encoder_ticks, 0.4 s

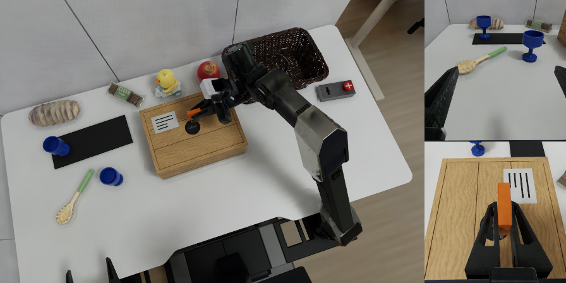R joints 20 133 -120 42 61 -48, 402 -31 175, 0 91 -42, 100 0 0, 10. L joints 1 2 -3 4 -1 -1, 120 331 111, 100 0 0, 0 -100 2, 92. Camera 132 9 855, 26 -9 -96, -31 -95 0
2277,3564,685,2526,2741,1504,10,2061,2069,2020,2093,2041,2042,92

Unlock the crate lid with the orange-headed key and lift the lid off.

2286,3548,745,2461,2733,1523,0,2048,2070,2012,2098,2054,2041,92
